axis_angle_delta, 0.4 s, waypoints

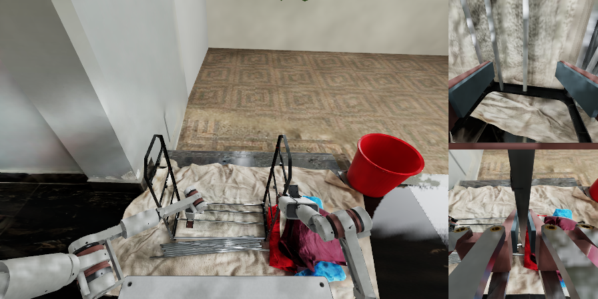R 522 -202 407, 70 -2 -71, -3 -100 0, 11. L 616 164 77, 19 11 -98, -98 4 -19, 77. Base. Camera 113 1 1045, 71 0 -71, 0 -100 0

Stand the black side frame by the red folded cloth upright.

right position: 0.0 0.0 0.0; rotation: -0.37 -0.88 0.31 0.1; gripper: 0.0
left position: -0.1 -4.4 5.9; rotation: -0.83 -0.33 -0.45 3.3; gripper: 7.8
base: 0.0 0.0 0.0
